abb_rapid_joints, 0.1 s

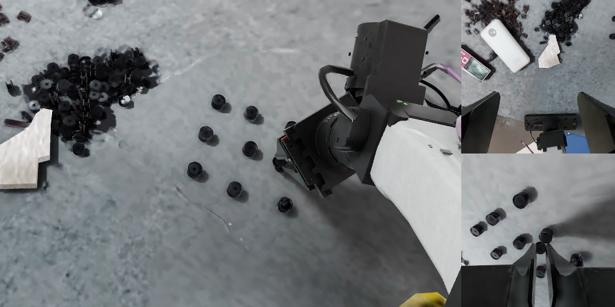R joints 8 97 56 -23 0 48, 352 -101 37, 43 7 -90, -57 -76 -33, 11. L joints 10 86 110 -86 6 10, 282 221 304, 47 -1 -88, -3 -100 0, 87. Camera -1 19 677, 46 -7 -89, 25 -94 21
T_ROB_R: MoveAbsJ [8.3,96.6,55.6,-23.1,-0.1,48.2], vmax, fine, tool0;
T_ROB_R: g_MoveTo 10.6;
T_ROB_L: MoveAbsJ [10.3,86.1,109.6,-86.1,5.6,10.5], vmax, fine, tool0;
T_ROB_L: g_MoveTo 87.0;

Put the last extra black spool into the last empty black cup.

T_ROB_R: MoveAbsJ [8.1,96.6,55.8,-22.2,-0.3,48.3], vmax, fine, tool0;
T_ROB_R: g_MoveTo 4.1;
